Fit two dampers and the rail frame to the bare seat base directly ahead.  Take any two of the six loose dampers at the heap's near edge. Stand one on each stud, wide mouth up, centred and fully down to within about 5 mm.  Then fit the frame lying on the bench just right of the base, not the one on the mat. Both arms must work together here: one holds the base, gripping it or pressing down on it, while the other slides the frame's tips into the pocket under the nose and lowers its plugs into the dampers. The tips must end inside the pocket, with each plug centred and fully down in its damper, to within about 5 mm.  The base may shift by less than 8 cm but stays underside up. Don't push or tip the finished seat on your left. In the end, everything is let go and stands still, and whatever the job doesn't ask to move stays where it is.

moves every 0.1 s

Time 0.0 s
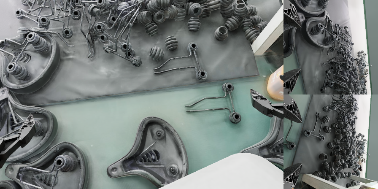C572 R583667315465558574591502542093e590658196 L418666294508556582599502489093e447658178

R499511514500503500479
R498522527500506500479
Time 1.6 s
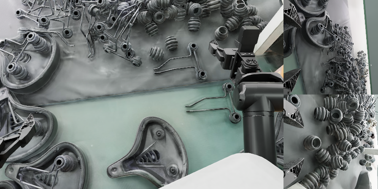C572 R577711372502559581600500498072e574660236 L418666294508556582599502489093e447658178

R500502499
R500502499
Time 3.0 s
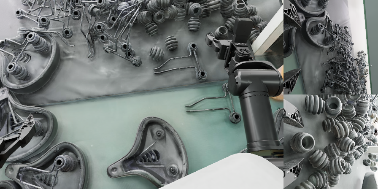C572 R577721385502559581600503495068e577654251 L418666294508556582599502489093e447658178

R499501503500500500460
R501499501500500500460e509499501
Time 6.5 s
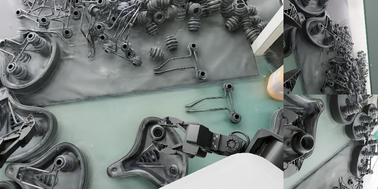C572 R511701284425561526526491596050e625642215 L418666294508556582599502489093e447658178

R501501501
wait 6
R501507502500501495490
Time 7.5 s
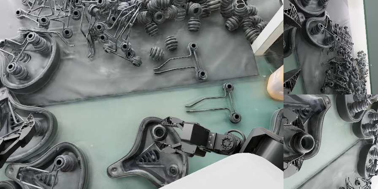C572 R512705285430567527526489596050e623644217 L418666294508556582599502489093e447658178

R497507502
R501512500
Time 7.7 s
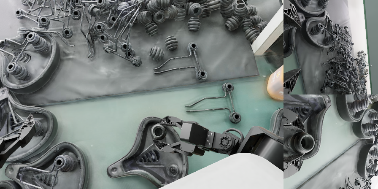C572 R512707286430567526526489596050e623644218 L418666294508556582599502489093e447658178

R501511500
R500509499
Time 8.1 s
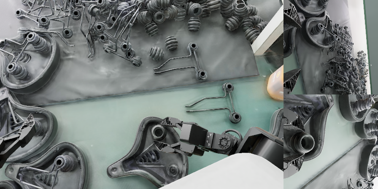C572 R512710286430567526526489596050e622645218 L418666294508556582599502489093e447658178

R500503500
hold
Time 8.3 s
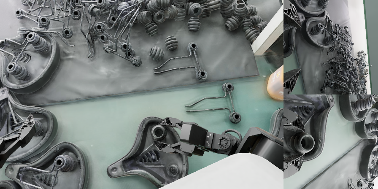C572 R512710286430567526526489596050e622645218 L418666294508556582599502489093e447658178

hold
hold
hold
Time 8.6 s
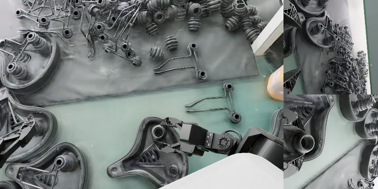C572 R512711286430567526526489596050e622645218 L418666294508556582599502489093e447658178

R500500500500500500517
R500499500500500500517
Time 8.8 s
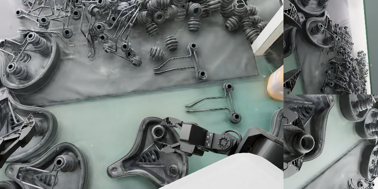C572 R512711286430567526526489596055e622645218 L418666294508556582599502489093e447658178

R500500500500500500515
R500500500500500500507
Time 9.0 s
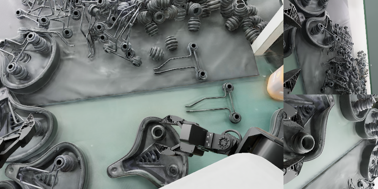C572 R512711286430567526526490596065e622645218 L418666294508556582599502489093e447658178

hold
hold
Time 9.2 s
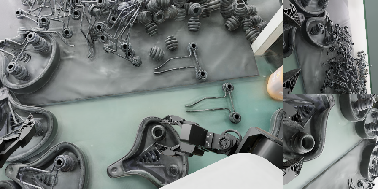C572 R512711286430567526526490596066e622645218 L418666294508556582599502489093e447658178

hold
R505490498
R510480496
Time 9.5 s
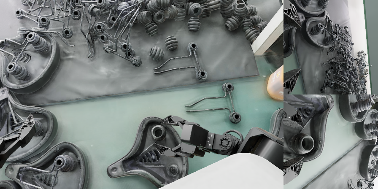C572 R513708285430567526526490596066e623643217 L418666294508556582599502489093e447658178

R516469502501501498506
R519464508502501496506
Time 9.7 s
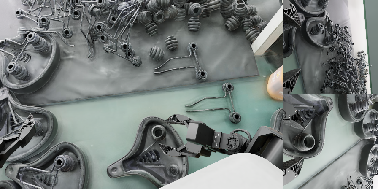C572 R517702285432568526527489596068e626641218 L418666294508556582599502489093e447658178

R510470533505502492505
R502482554506504487500
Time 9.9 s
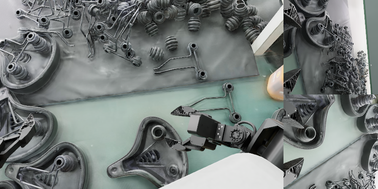C572 R520699293439573530528485595071e624642224 L418666294508556582599502489093e447658178

R493484565508504486500
R491487565507504486500
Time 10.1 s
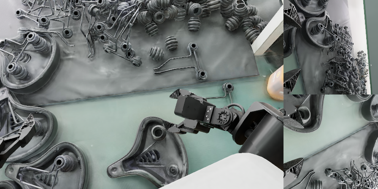C572 R519697306448578536529477593071e616645236 L418666294508556582599502489093e447658178

R492496565506506485500e454505564
R492500565505507484500
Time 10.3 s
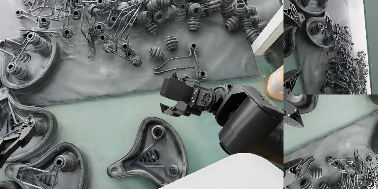C572 R518697319460582541531470590071e607646249 L418666294508556582599502489093e447658178

R493509561503509483500
R495513562503510483500
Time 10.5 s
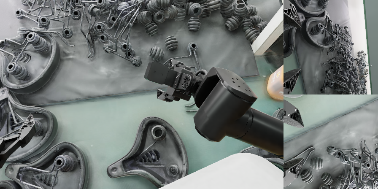C572 R517699331473585546534464587071e595645260 L418666294508556582599502489093e447658178

R496519559502512483500
R498523558502513483500
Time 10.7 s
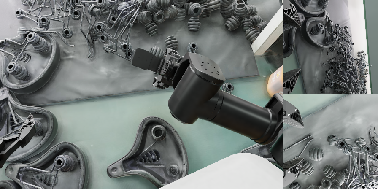C572 R516704343487586549537458583071e582642267 L418666294508556582599502489093e447658178

R498519544501510487500
R500513531500508490500
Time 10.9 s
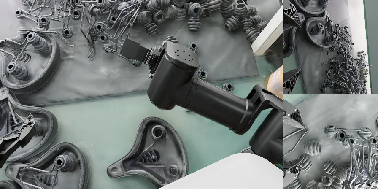C572 R515707351498587550538455580071e571639271 L418666294508556582599502489093e447658178

R502506516500504495500
R500501505
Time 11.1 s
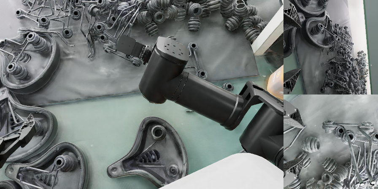C572 R515708354501587550539453580071e567638272 L418666294508556582599502489093e447658178

R502501501
R502501501
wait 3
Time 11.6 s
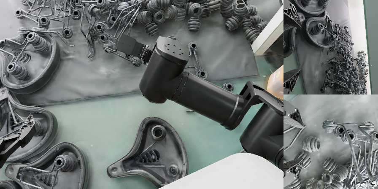C572 R515708354501587550539453579071e567638272 L418666294508556582599502489093e447658178

hold
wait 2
R500510511
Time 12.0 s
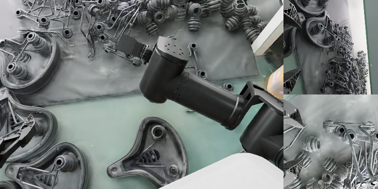C572 R515709355501586550538453580071e566638272 L418666294508556582599502489093e447658178

R501519522500501500500
R503519519
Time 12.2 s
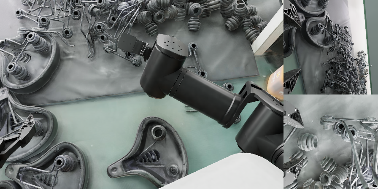C572 R516713360502586550539453579071e564637272 L418666294508556582599502489093e447658178

R501515512
R499514509
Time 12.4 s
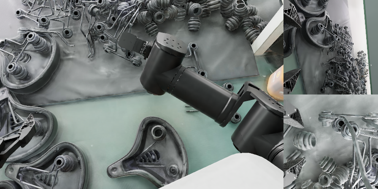C572 R516717362502586550539453579071e561636272 L418666294508556582599502489093e447658178

R499514508
R500510506
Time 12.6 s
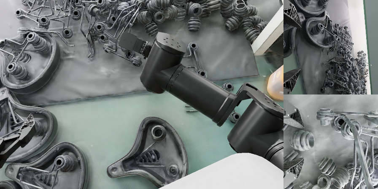C572 R516719364502586550539453579071e559636272 L418666294508556582599502489093e447658178

R499507504
R498503502500501501460e499493505
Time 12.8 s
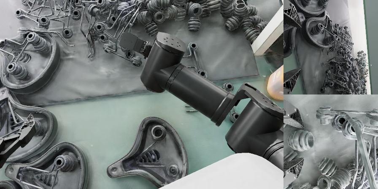C572 R516721364502587550540453579068e559635273 L418666294508556582599502489093e447658178

R498500500500500501460e502494506
R501498502500499499460
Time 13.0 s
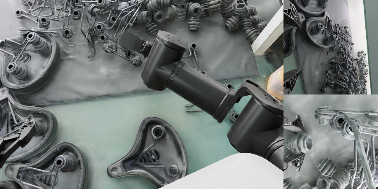C572 R516721364502587550540453579050e559634274 L418666294508556582599502489093e447658178

R500500501500500500460
R498499500500500500460
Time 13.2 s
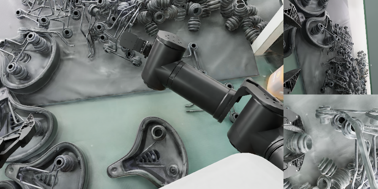C572 R516721365502587550539453579050e559634274 L418666294508556582599502489093e447658178

R498499499500500500460
R498500499
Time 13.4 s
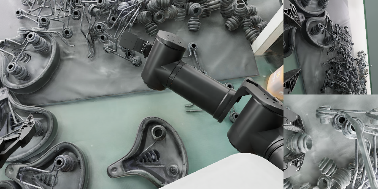C572 R516721364502587550539453579050e559634274 L418666294508556582599502489093e447658178

R498500500
hold
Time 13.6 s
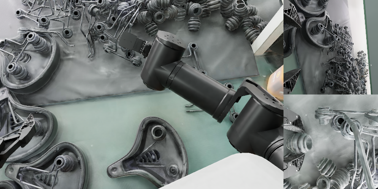C572 R516721364502587550539453579050e559634274 L418666294508556582599502489093e447658178

hold
hold
hold
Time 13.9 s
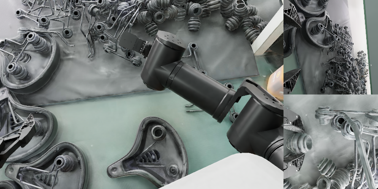C572 R516721364502587550539453579050e559634274 L418666294508556582599502489093e447658178

R502490491 L511504499499509501460
R504480482 L522509497499518502460
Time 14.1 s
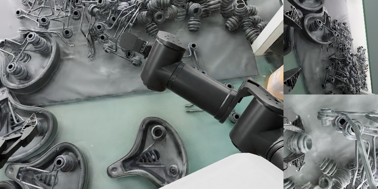C572 R517718362503587550540453579050e562635274 L422667295515556581598502480080e444657176

R503471472500498503490 L531516494498527503460
R504467463499497505490 L537520492497532503460
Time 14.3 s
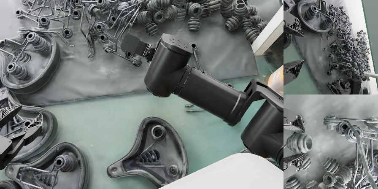C572 R518712355501587549540455580050e570637273 L430669294531557576591504459051e439654173

R503470453499492510490 L538522492496534504460e455480495
R499475446498488515490 L541522492496535504460e453481505
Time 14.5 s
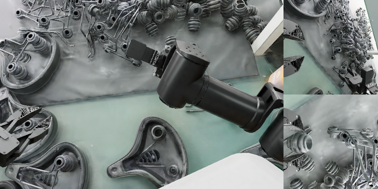C572 R518706345490587548538459583050e582640269 L439673293548560565578505437026e430651173

R502482439496486518490 L540522492496535505467
R501484437496485521490 L541521493497535504482
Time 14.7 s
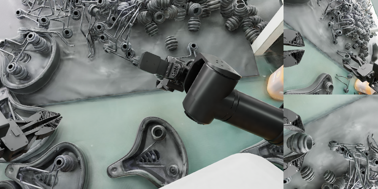C572 R517702333472586543533467588050e596642262 L447677291561563549559506420002e422648177

R503485437496486521490 L542520493497534504500
R505488436496486520490 L541520493497532504500
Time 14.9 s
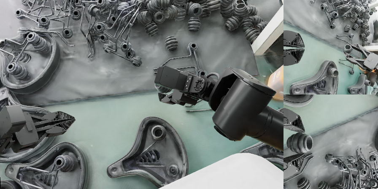C572 R517699320454581536528474592050e611642252 L456681290569565532538506408000e415646184

R505490436496485520490 L542519494498531503500
R507493435495485519490 L542519494498530503500
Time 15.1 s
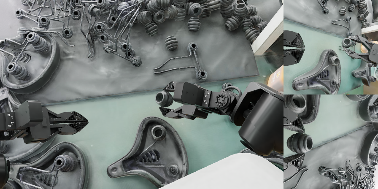C572 R517696310442575530522479595050e620640243 L463683289572566520522506403000e412645190

R508497435495486519490 L542519494497527503500
R508500434495485519490 L542518495498525503500
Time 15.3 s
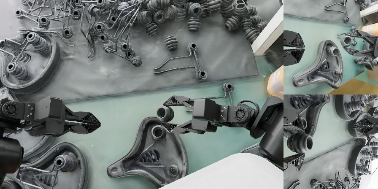C572 R516693294424563518511486598050e631633231 L473688287573569501497504400000e412645201

R509508433494485518490 L543518495498523502500
R509513435494486518490e509494467 L544517495498521501500
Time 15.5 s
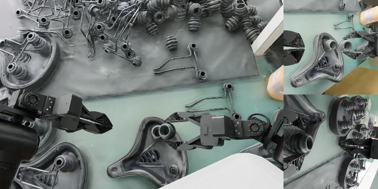C572 R517693284416554509504489599050e636629227 L479691287571570491485503401000e414647208

R507516435493485518490e496509470 L544517495499519501500e514502540
R506517436494486519490 L544517495499518501500e515499540
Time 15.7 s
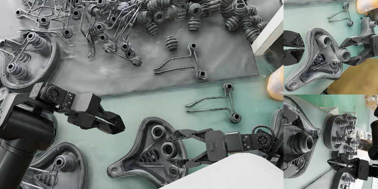C572 R518695267408538494491493599050e635631219 L490695286568570479469502405000e417647217

R504514452496490514490 L533514495499515502500
R503514464496492509490 L525510496499511502500
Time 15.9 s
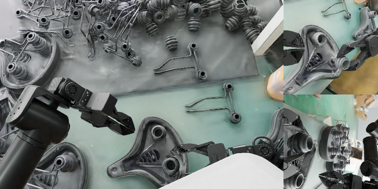C572 R519698259406531488486495599050e633634216 L495698285565570473461501408000e420648222

R501505484498496505490 L512505499500505501500
R501504496 L505501499e498497505
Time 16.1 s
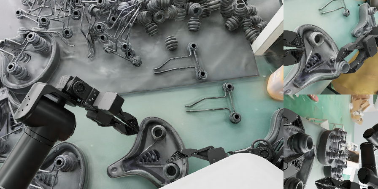C572 R520699255405526484482496598050e631636216 L499699284564571470457500410000e422648225

Le496496503
hold
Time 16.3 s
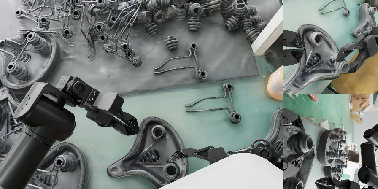C572 R520699255405526484482496598050e631636216 L499699284564571470457500410000e421647225

hold
hold
R502507500
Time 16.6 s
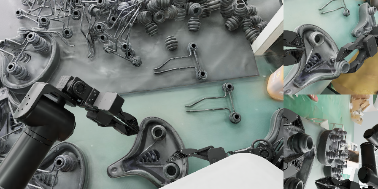C572 R520699255405526484482496598050e631636216 L499699284564571470457500410000e421647225

R503515500499500499490
R503518500
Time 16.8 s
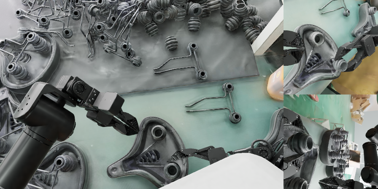C572 R521702255405527484483497598050e629638215 L499699284564571470457500410000e421647225

R502514500
R501512500
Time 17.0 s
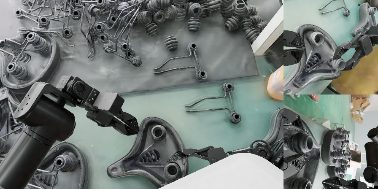C572 R521704255405527484483497598050e628639215 L499699284564571470457500410000e421647225

R501511500
R501509499
